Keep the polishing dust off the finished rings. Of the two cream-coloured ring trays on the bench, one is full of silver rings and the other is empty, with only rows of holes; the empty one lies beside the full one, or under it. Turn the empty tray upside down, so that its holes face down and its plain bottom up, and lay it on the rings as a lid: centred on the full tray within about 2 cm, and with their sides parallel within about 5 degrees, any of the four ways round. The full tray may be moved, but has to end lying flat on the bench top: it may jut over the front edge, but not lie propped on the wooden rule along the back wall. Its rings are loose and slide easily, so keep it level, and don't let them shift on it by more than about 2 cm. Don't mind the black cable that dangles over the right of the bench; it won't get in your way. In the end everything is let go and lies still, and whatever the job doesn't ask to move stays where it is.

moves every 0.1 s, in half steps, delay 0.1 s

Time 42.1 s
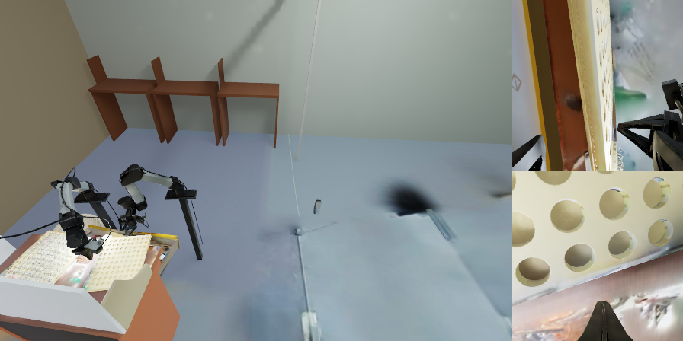C540 R277792418512595471484473405000 L305800462515510402496401489066

R458450507499536492500 L509502467494490502500
R453448514499536492500 L511504467494490502494
R449446518499538492500 L511504467494490502494
R449450518499536492500 L510502469494490504500
R443444516497538490500 L511500467494490504493
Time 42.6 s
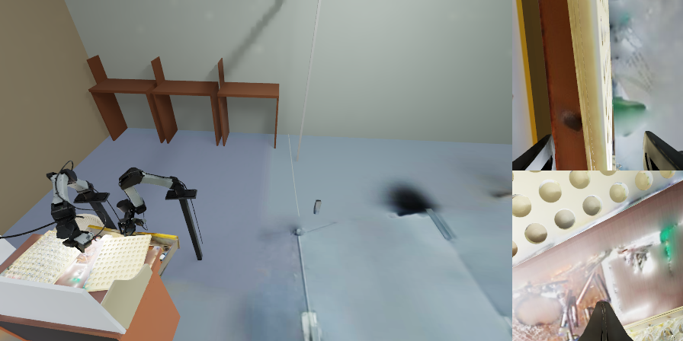C540 R269780422512594469463475410000 L306801456520508402498400492057

R437444519497538490500 L512502469494490504493
R437450521497538492500 L512504469496490502500
R436450525497538492540 L510504471496492502494
R434452527497538492540 L510502475498494500494
R430454530499538492540 L508502477
